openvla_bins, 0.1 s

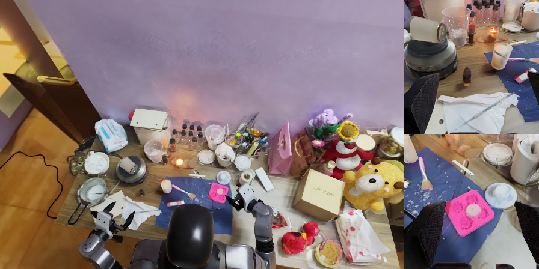R 125 235 986, -58 -32 75, 77 -53 36, 63. L -298 280 909, 41 -57 71, 91 34 -24, 82. Camera 1080, 1 -54 -84

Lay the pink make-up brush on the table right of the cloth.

116 126 131 127 125 120 178 128 128 128 128 128 128 255
